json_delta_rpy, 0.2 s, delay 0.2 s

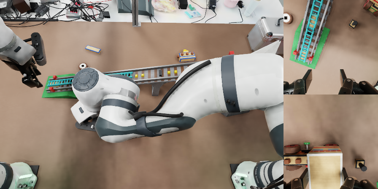R 240 129 140, 5 1 -100, 16 99 2, 63. L 363 399 252, 0 0 -100, -94 -35 0, 57. Camera -1 -5 847, 45 -3 -89, 0 -100 3

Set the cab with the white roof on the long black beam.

{"right": {"position": {"x": 0.4, "y": 0.1, "z": -2.5}, "grip": 0.27}}
